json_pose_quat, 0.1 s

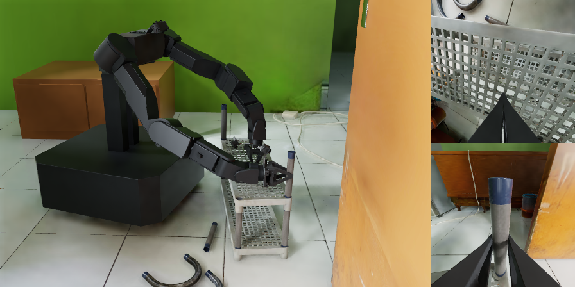R 703 -250 342, 95 30 -3, 30 -95 0, 23. L 522 -41 263, 5 -31 -95, -56 78 -28, 0. Camera 946 -1666 972, -32 88 -34, 94 34 0
{"right": {"position": [0.703, -0.250, 0.342], "rotation": [0.106, -0.709, -0.106, -0.689], "gripper": 0.023}, "left": {"position": [0.522, -0.041, 0.263], "rotation": [0.024, 0.291, -0.943, 0.158], "gripper": 0.000}}

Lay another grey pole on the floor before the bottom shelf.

{"right": {"position": [0.703, -0.250, 0.354], "rotation": [0.107, -0.708, -0.105, -0.690], "gripper": 0.000}, "left": {"position": [0.511, -0.038, 0.249], "rotation": [0.032, 0.294, -0.943, 0.151]}}
